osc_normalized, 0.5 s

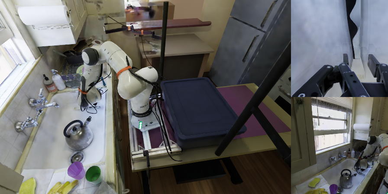R 493 -384 -135, 39 -19 -90, 23 97 -10, 39. Camera 49 618 865, -10 -72 -69, -99 14 0

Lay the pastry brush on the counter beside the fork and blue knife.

[0.006, -0.003, -0.055, 0.000, 0.000, 0.000, 0.11]
